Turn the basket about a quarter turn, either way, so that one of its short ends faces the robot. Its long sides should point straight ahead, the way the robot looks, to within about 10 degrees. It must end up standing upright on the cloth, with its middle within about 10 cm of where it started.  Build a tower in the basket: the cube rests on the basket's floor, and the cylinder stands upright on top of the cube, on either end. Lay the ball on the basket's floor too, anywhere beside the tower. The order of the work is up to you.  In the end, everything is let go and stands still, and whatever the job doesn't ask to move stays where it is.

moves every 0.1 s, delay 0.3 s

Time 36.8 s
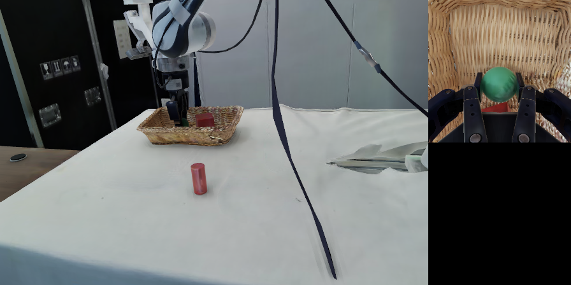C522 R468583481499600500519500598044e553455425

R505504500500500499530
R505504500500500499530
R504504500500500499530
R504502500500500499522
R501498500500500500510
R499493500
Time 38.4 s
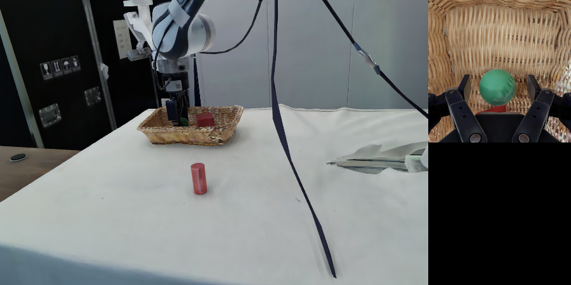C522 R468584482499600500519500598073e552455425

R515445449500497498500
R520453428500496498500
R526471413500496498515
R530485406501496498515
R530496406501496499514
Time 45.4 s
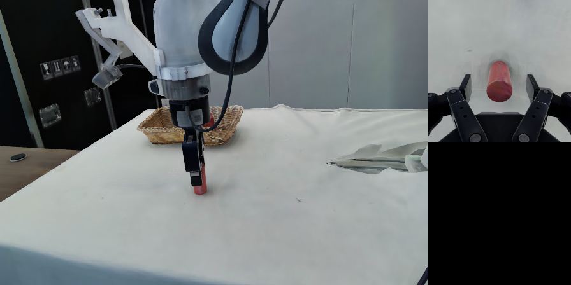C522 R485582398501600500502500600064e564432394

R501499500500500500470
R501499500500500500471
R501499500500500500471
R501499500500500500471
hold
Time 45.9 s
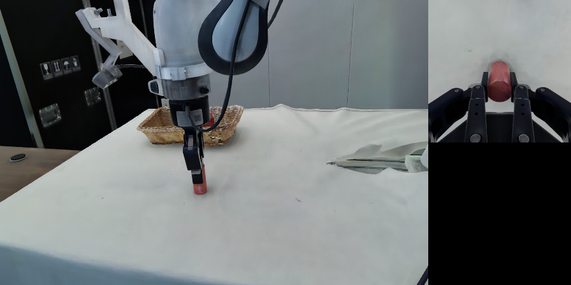C522 R485582398501600500502500600029e564432394

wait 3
R501490501
R501480501
R502463515
R504448528
R505443549
R506443565
R507453576
R505463579497499499490
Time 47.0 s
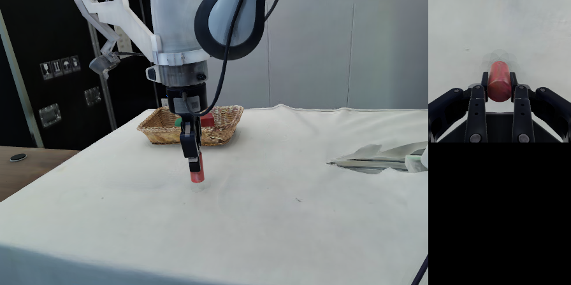C522 R484574402500600502503498600029e569429395

R503474578496499499490
R501481577496499499490
R498487576496499499490
R496491577496499499490
R494499574496499499490
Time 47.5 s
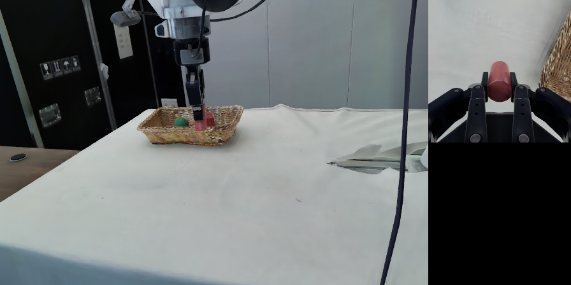C522 R487557432500600503503497600029e579424400

R492507572496499499490
R491516564496499500490
R490521558495498500490
R489528544495498500490
R489531534495498500490
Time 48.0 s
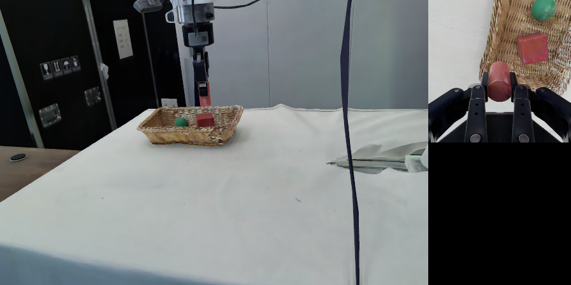C522 R490552461500600504504496600029e577426407

R489531520496499500490
R489529510496499500490
R489523504497498501490
R489518503497498502490
R489512502497498502490
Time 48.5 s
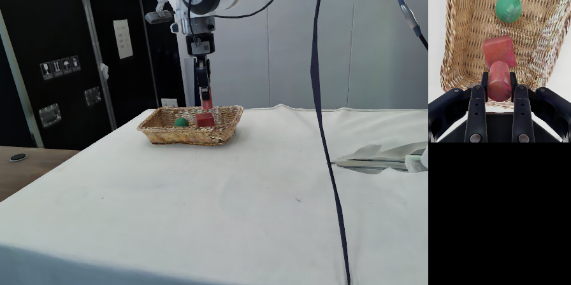C522 R490560476502600503504497600029e571432415

R490508502497499502490
R490506501497499502490
R490506501497499502490
R491506501497499502490
R491506501497499502490
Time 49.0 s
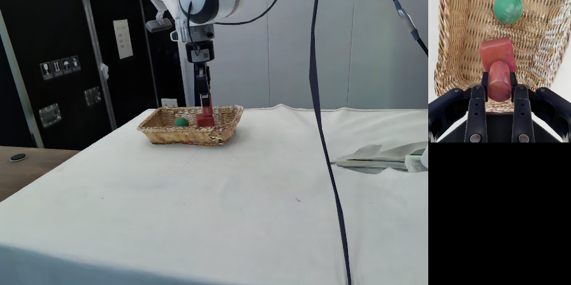C522 R489564477503600502503497600029e568434417

R492506501497499502490
R494505501
R497504501
hold
R501502499
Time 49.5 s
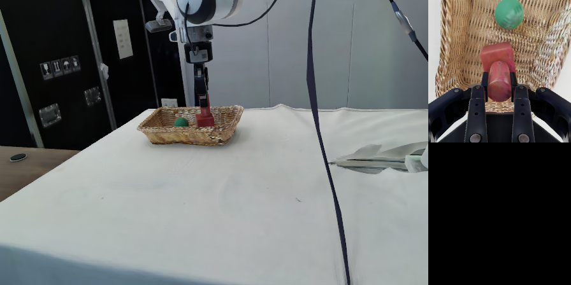C522 R487565477501600500502500600029e568435417

R501502498
R502502498
R502502498
R502502498
R502502498
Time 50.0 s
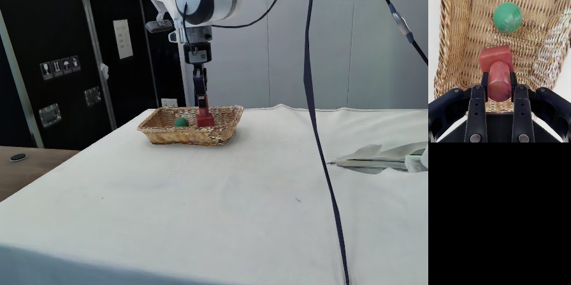C522 R487565478500600500502500600029e567436418

R502501498
R502501498
R502501498
R502501498
R502501498500500499540
R502501498500500499540
R502501498500500499540
R501499500500500500530
R499495502501500501518
R498492503501500501506
R498492503
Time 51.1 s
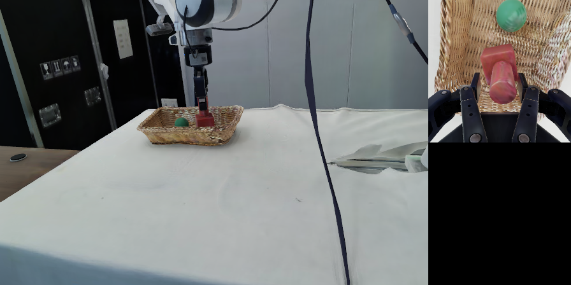C522 R487567476501600499502501600056e567436418

R498492503
R499493502
R500495502
R501497501
R502500500
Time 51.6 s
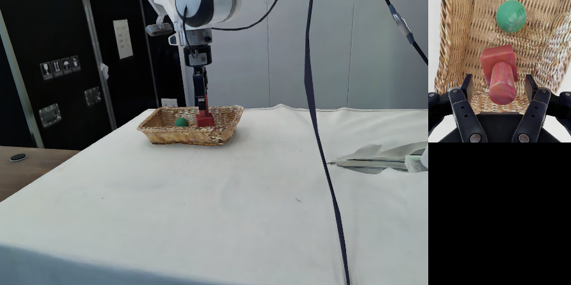C522 R487566477501600499502501600068e567436418

R503501500
R503494499
R503486499
R503471499500500499520
R503458499500500499520
R502452499500500499518
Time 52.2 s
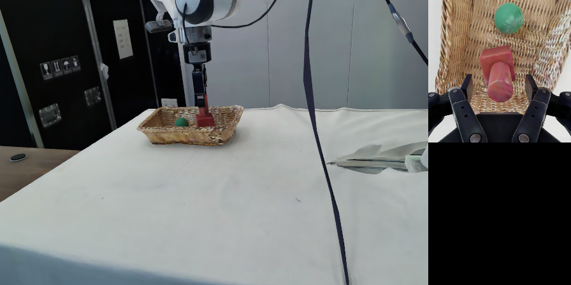C522 R486565477500600500502500600068e568435418

R502452500501500499506
R501460501
R502469501
R502479502
R501486502
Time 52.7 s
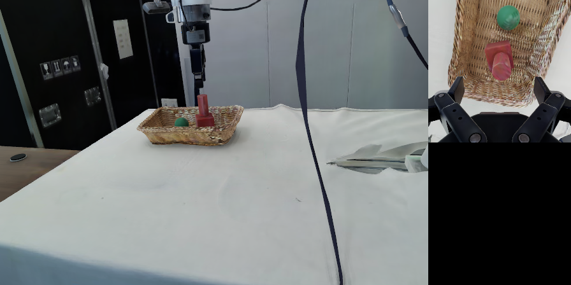C522 R487551477499600499502501600088e572431415

R501493503
R501497503
R501499503
R501500503
R500500503
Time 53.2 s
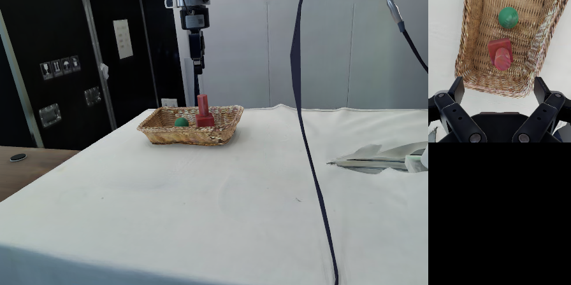C522 R487543476499600499502501600088e576428413

R500500503
R500500503
R499500502
R498500502
R498501501
R498502500
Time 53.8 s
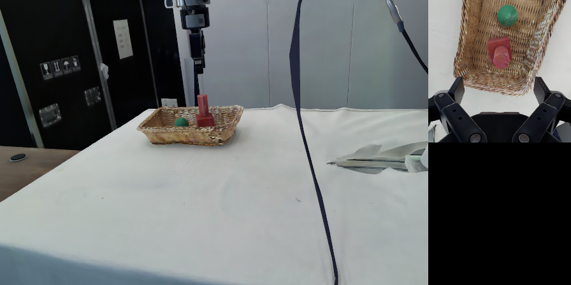C522 R487543477500600500502500600088e576428413

R498503500
R498503500
R499503501
R499502501
hold
